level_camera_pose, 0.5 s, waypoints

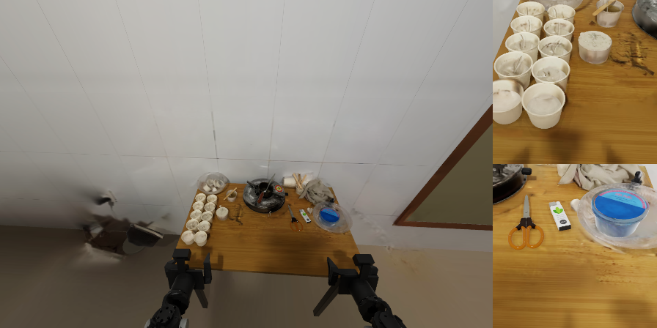R 319 631 284, 2 36 93, 100 -1 -2, 89. L -173 630 297, 4 38 93, 100 -5 -2, 89. Base. Camera 795, 0 62 79, 100 0 0
R580658321502536593600499498089 L457657324504538593600495498089 B500500500

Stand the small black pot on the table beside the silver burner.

L457657324504537593600495498089 B521488500
